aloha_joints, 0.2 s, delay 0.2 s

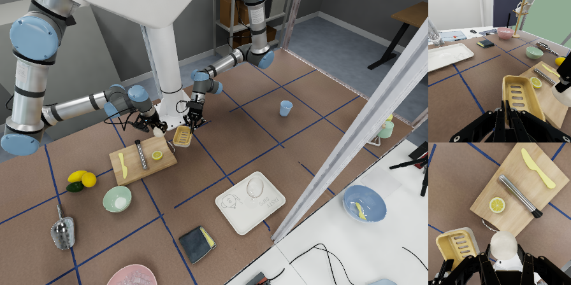R joints 18 -82 128 -85 109 137, 214 -200 150, -10 16 -98, -85 -53 0, 65. L joints -8 -121 -99 -132 -72 -39, 312 -47 126, 43 -53 -74, -68 -72 12, 8. Camera 1066 -398 1074, -51 34 -79, 56 83 -1
[-0.139, -2.120, -1.728, -2.297, -1.250, -0.685, 0.09, 0.306, -1.433, 2.236, -1.485, 1.903, 2.394, 0.74]

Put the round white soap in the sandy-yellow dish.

[-0.139, -2.120, -1.728, -2.297, -1.250, -0.685, 0.00, 0.463, -1.058, 2.016, -1.725, 2.049, 2.014, 0.29]
